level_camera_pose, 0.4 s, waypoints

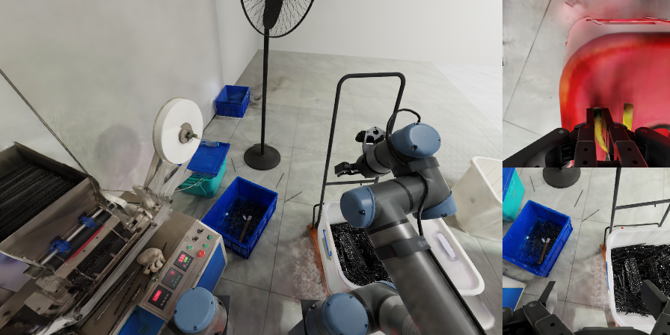R 346 534 479, 2 88 48, 100 1 -6, 88. L 368 1299 -311, 14 99 4, -28 0 96, 11. Camera 1648, 0 72 70, 100 1 0
R586634370502588548600501494088 L592825172514599504472500596011

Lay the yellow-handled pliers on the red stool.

L592825172514599504472500596025
